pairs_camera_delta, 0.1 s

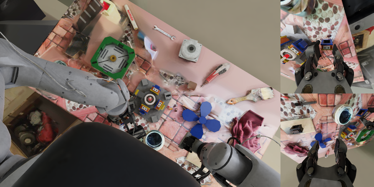R 167 172 923, -25 -1 97, -80 -56 -21, 52. L -64 98 1034, 11 37 92, -89 45 -8, 37. Camera 1078, 0 -15 -99

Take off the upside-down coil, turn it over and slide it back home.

R: position x=+0 y=+0 z=+0 rotation rx=+0.0 ry=-0.1 rz=+0.0 grip=+1 | L: position x=+1 y=-3 z=-20 rotation rx=+0.1 ry=+0.3 rz=+0.0 grip=-37
